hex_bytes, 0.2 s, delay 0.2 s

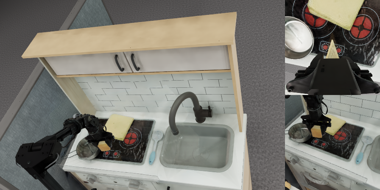R -410 831 586, 0 100 1, 100 0 -2, 34. Camera 970, -23 71 67, 95 31 0

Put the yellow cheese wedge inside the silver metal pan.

86F69287281280A84076D
